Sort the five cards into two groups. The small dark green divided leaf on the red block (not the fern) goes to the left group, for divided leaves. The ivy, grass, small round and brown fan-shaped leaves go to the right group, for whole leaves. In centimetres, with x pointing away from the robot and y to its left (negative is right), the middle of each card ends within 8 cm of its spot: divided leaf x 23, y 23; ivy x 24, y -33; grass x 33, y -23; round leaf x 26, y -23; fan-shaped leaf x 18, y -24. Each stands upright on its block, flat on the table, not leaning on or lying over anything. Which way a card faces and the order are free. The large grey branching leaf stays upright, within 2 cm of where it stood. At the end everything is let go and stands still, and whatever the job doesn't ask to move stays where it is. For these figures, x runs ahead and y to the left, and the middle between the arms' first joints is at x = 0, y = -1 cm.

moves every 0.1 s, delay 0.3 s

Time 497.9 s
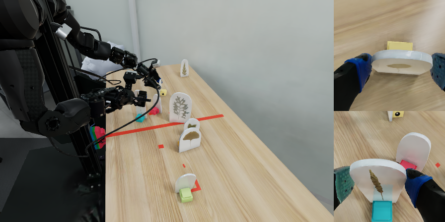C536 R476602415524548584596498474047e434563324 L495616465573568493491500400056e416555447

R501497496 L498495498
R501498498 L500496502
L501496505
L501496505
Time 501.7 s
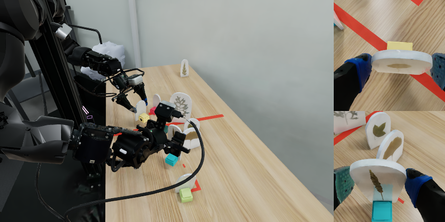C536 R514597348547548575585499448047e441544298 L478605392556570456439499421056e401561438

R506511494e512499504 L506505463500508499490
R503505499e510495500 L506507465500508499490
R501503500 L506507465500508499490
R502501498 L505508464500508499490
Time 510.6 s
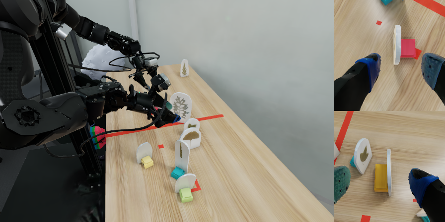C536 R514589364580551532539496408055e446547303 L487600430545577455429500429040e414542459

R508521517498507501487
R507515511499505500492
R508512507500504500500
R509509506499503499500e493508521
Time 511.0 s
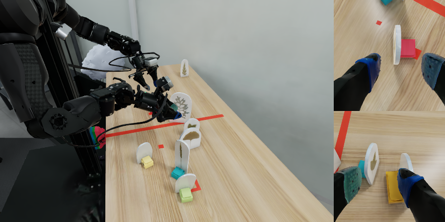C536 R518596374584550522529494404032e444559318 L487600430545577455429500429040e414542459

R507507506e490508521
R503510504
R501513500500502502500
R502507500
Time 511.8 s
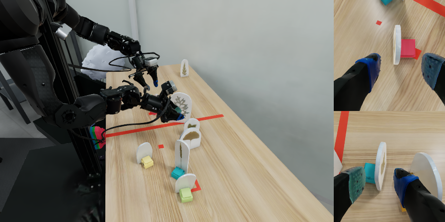C536 R522602381586548518525492403027e441564332 L487600430545577455429500429040e414542459

R501503498
R502500498
R502500498
R502500498
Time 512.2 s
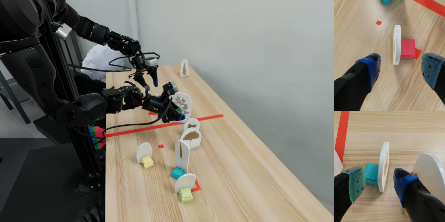C536 R522605381585550517524493403027e440565336 L487600430545577455429500429040e414542459

R502500499
hold
hold
hold
hold
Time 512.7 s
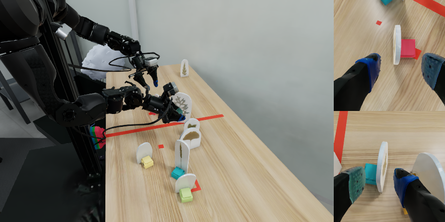C536 R522605381585551516523492403027e440564336 L487600430545577455429500429040e414542459

R503503500 L502504499
R506507501 L504508497
R511513502 L507517495
R515519502 L509523490
R515519501 L508523491
R513517500 L507520493e516504492
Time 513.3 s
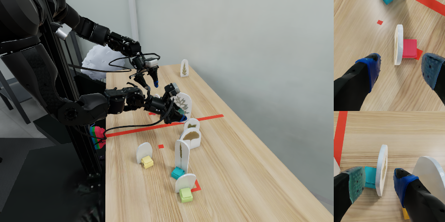C536 R524607381585550517523492403027e441564338 L488602430545577455430499429040e415543458

R507511500 L504513497e512498498
R504507500 L502509499501501501489
R504506500 L503506497500501500489
R503504500500500500473 L503504497500501500465
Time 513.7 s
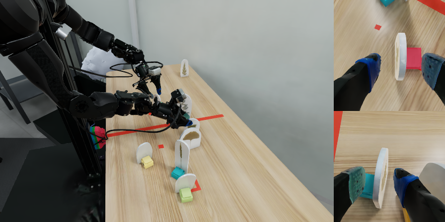C536 R530613382585550516523492403027e446563343 L491610426545577455429500429040e421546455

R501502499500500500473 L500503497500501500470
R499501500500500500486 L500502499501501500484
R499501500500501500495 L499502499
R499501500500501501495 L499502499
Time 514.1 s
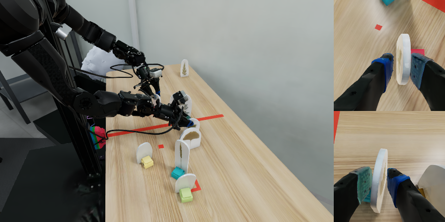C536 R531614382585550516524491403005e447562345 L492611426546576454430499429005e422546454

R499501500500500501495 L499502499
L500502498
L500501498
R499498499 L499498500
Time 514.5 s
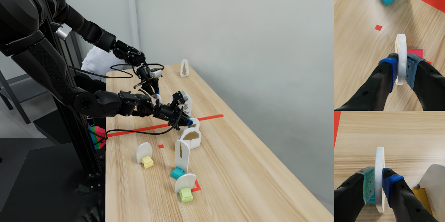C536 R531615383585550517524492403005e447562345 L492611426545577455430500429005e422546454

R499495499 L499495501
R496490497 L497491503500499500496
R491491494 L495487507
R491493495 L495488508499497500496
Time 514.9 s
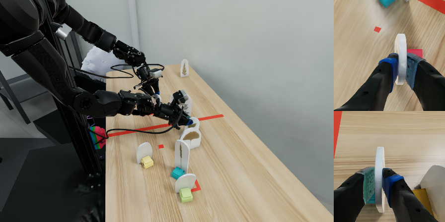C536 R531613383585550517523493403005e447562345 L492611425545577454429500430005e422546454

R493495497 L495492505e495491509
R496498498 L497496502e498493506
R497500499 L499498502
R498501499 L502497500
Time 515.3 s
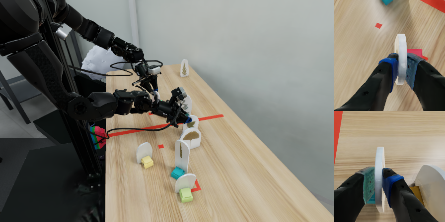C536 R529610381585550516523493403005e445563341 L490608427545577456430500429005e420544457

R498502499 L502497500
R498502498 L502497500
R498502499
hold
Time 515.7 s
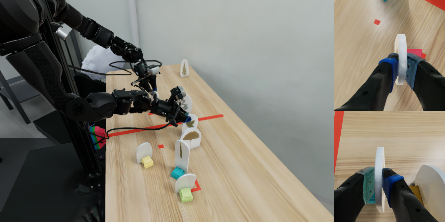C536 R529609381585550517523493403005e444563340 L490608427545578456430500429005e420543458

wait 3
R497497497 L497497503500499499496
R493493495 L493495506500498500496
R486487491 L485492513500496500496
R480483488 L480490518500495500496
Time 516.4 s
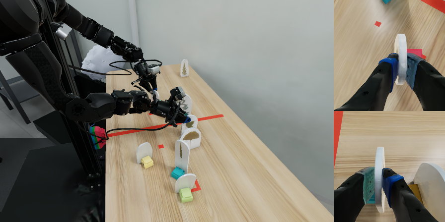C536 R528609381585550517523493403005e444564339 L490607428546577456430500428005e419542458

R475481485 L475493523500494501496
R473481484e469501480 L475496522499494500496
R473484483e465500484 L473501522500494500496
R473487479 L473504523500494501496
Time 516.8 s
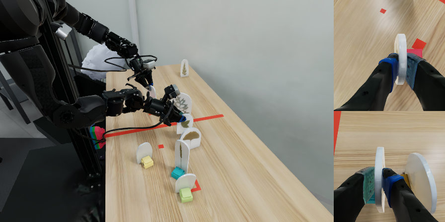C536 R521604375585550516523492403005e437564332 L483603435549577459436500423005e412537462

R476490476501501501495 L474509521500494501496
R478492471 L475513522500494501496
R483494468e467491487 L476518520500495501496
R486496466501501500495e467490490 L477522520501496502496
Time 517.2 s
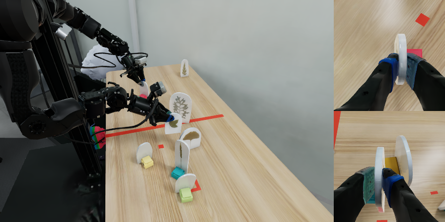C536 R510599368585550517524492403005e425563324 L473603444553576463443500418005e404532465

R490499464501503499495 L484520513502498502496
R492501464 L491516506
R493505463500500499495 L496510501
R493507464 L497506498
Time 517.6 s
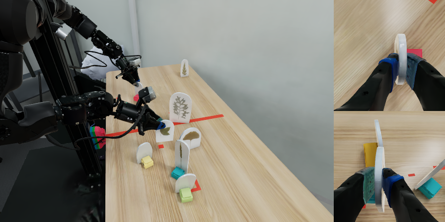C536 R504597357585550516523492403005e416560318 L467609450556576466448500415005e401531465

R492511464 L497504499
R492514464 L497503499
R492516464 L497503499
R492516465 L497503499
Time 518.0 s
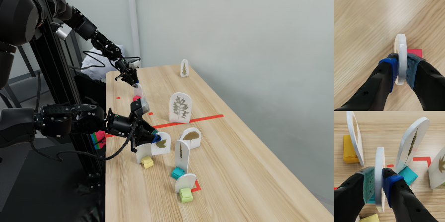C536 R501599344586549517523493403005e410554311 L466611452556576467449500414005e401532465

R492517467 L498503499
R493516471 L499502499
R495512478
R496510483
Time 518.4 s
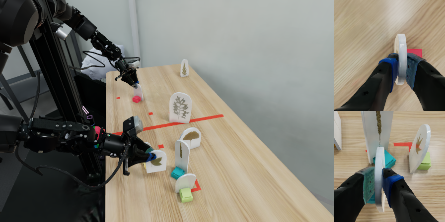C536 R498605331586549517523493403005e408551307 L465611452555577467448500414005e401532465

R497509486
R498509487500502500495
R499506489
R500504492
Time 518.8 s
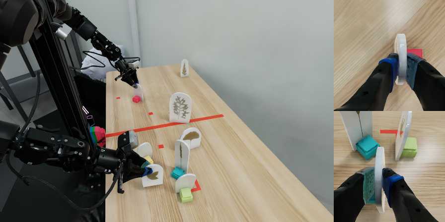C536 R496610324585549517523493403005e408549306 L465611452555576467448500414005e401532465

R501503494
R502504495
R503504496
R502505496
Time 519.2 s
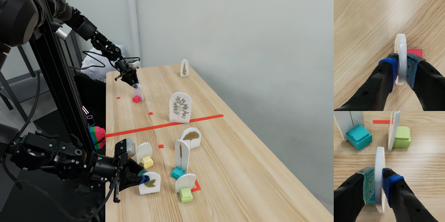C536 R494613320585551515522492403005e408550306 L465611452555576467448500414005e401532465

R502502498
R503500499
R503500500
R503500500
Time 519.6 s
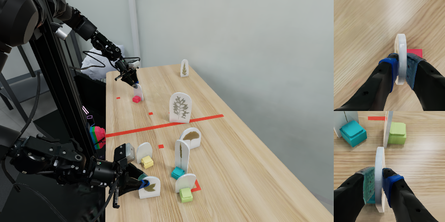C536 R494614318586549515522492403005e409550306 L466611452555576467448500414005e401532465

R502499500
hold
hold
R501499500500500500535 L500500499500500501536
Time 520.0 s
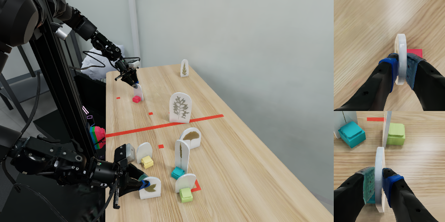C536 R495614318586549515522492403005e409550306 L466611452555576467448500414005e401533465

R501499500500500500535 L499500499500500501536
R500499500500500500526 L500498501500500499526
R500500500500500500508 L501497503500500499506
R497496500 L499494504
R495491499500500501500 L498490504
R494482501499499506500 L493480506
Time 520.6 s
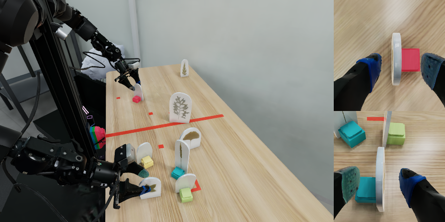C536 R495615318586550515522492403038e409550306 L465612451554577466448500415039e401532465

R495474502497498509500 L490472508
R503470512497497509500 L488468509500499500540
R506475520497496511500 L488467507499499500540
R510481528498496511500 L488467506499499499540
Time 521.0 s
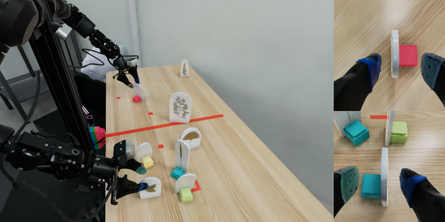C536 R493609319581556515523493403039e408547303 L462606453554577467447501415039e399527466

R512486532497496511500 L489469507499500499521
R514489536498496510500 L492476505499500500509
R514490537498496510500 L495483504
R514490536497496510500 L499490501
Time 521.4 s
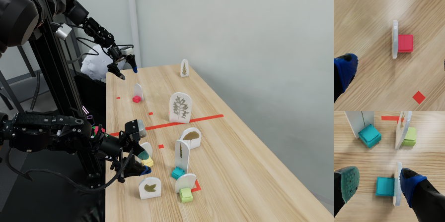C536 R495603326571569515527493404039e411544300 L457596456554578467448501415088e395516467

R515489536497496510500 L501495500
R518489534497496509500 L502497499
R521490532497496509500 L502497500
R524495529497497509500 L502497500
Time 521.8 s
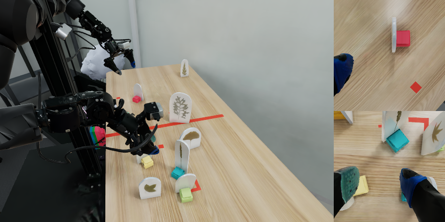C536 R499601341554583514533495406039e426551303 L455591457553578467447500415093e393511467

R528497526497498507500 L502497500
R529499522497498506500 L501497500
R526500518497498505500 L501498501
R519501512498499504500
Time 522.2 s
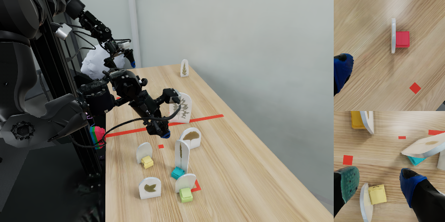C536 R506599351543589513537496407039e440555310 L455590457554578467448500415093e393511467

R515502510498499503500
R513503509498499502500
R512502509499499502500
R509502506e513493505
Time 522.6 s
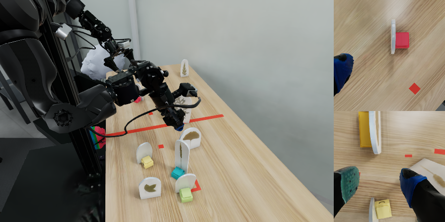C536 R515599358537592511539496408039e452556319 L455590457554577467448500415093e393510467

R507502504499499501500e512493502
R506502502
R507501501
R506502504499500501500
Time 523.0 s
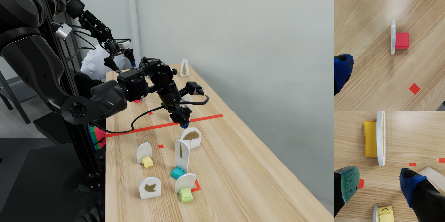C536 R518600362534593512541496409039e457555323 L455590457554577467448500415093e393510467

R506502506
R505502505
R502501502
hold
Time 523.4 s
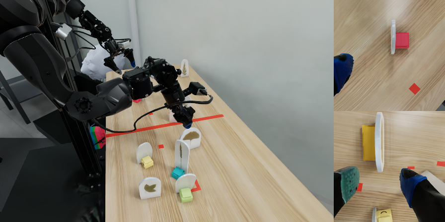C536 R521600362533594510541495409039e460553325 L455590457554577467448500415093e393510467

hold
hold
R502505501
R503509501
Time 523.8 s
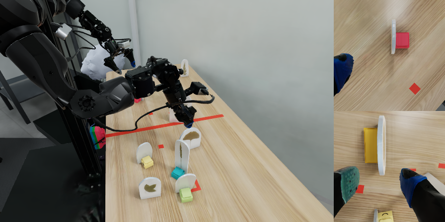C536 R522601363532594510541496409039e460553326 L455590457554577467448500415093e393510467

R504518501500499500500
R506524502
R504525501
R504521500499499501500
R503515499499499500490
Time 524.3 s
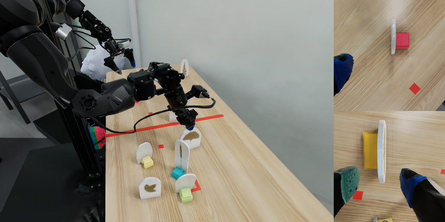C536 R524607364533594511542496409039e461554328 L455590457554577467448500415093e393510467

R502510500500500500490
R501505500500500500464
R501502500500500500469
R501500500500500500483
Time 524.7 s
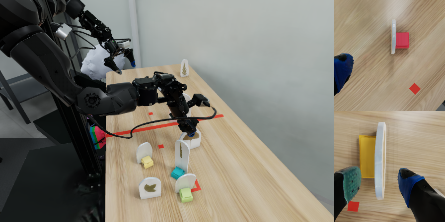C536 R525613364533594511543495410033e461554331 L455590457554577467448500415093e393510467

R500500501500500500495
R500500501500500500495
R500500500500500500495
hold
